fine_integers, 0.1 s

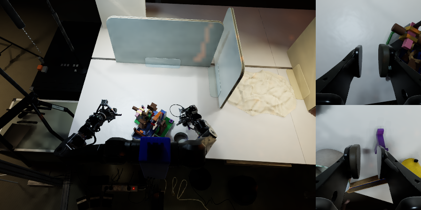R 329 -201 54, -2 2 -100, 51 -86 -3, 24. L 320 271 238, 67 -19 -71, -9 -98 17, 24. Camera -200 -13 1278, 48 1 -88, 4 -100 1
32902,-20115,5352,-30039,-8295,160,2383,31954,27065,23792,27446,-389,10837,2404

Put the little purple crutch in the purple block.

34589,-20806,5551,-30531,-7660,627,2401,31943,27052,23775,27441,-377,10829,2394
